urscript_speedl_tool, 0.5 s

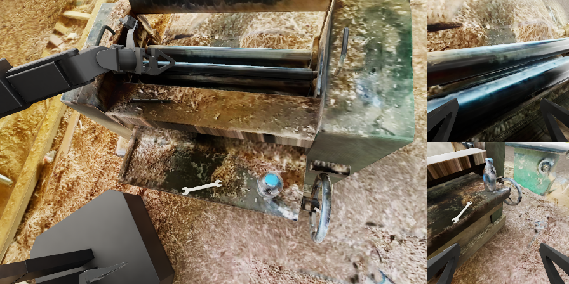R -286 504 -141, 80 37 47, 50 0 -87, 99. L -268 518 439, 60 70 39, 78 -40 -49, 100. Camera 651, -20 93 32, 98 21 0

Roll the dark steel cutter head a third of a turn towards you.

speedl(in_tool([0.000, 0.000, 0.000, 0.00, 0.00, 0.00]), a=5) # right
rq_move(3) # right
speedl(in_tool([-0.010, -0.004, -0.010, 0.04, -0.12, -0.03]), a=5) # left
rq_move(0) # left
